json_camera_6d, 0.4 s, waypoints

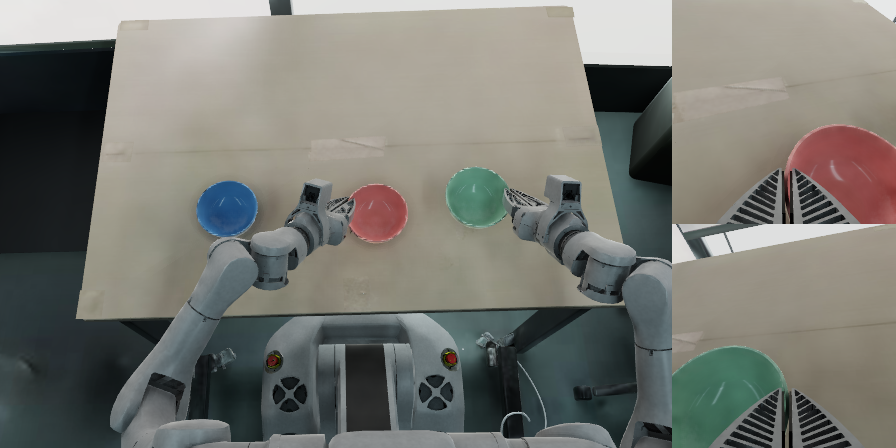R 355 -60 1226, -18 -39 90, 98 0 20, 5. L 27 -45 1293, 41 -31 86, 91 26 -34, 5. Camera 1252, -2 -38 -92
{"right": {"position": [0.355, -0.060, 1.226], "rotation": [0.079, -0.923, -0.377, 0.980, 0.002, 0.201], "gripper": 0.005}, "left": {"position": [0.027, -0.045, 1.293], "rotation": [0.117, -0.916, -0.383, 0.905, 0.257, -0.338], "gripper": 0.005}}

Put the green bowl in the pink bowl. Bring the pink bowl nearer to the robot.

{"right": {"position": [0.295, -0.032, 1.212], "rotation": [0.034, -0.930, -0.366, 0.972, -0.054, 0.228], "gripper": 0.000}, "left": {"position": [0.026, -0.011, 1.300], "rotation": [0.117, -0.920, -0.375, 0.906, 0.254, -0.340], "gripper": 0.000}}
